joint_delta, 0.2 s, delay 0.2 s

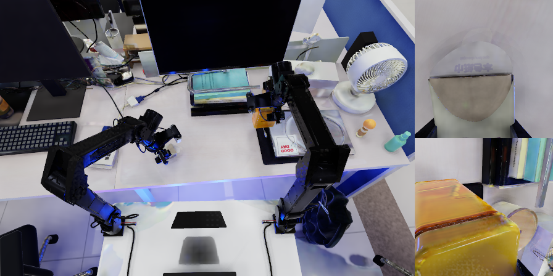R joints 4 92 88 -58 -1 -91, 395 -272 191, 43 5 -90, 90 8 43, 69. L joints -28 89 58 -44 8 34, 269 135 57, 13 -26 -96, -88 -48 1, 49. Camera -180 -46 914, 51 1 -86, -1 -100 -2

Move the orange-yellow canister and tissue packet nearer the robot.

R601480410561553590459 L590436413506520596496
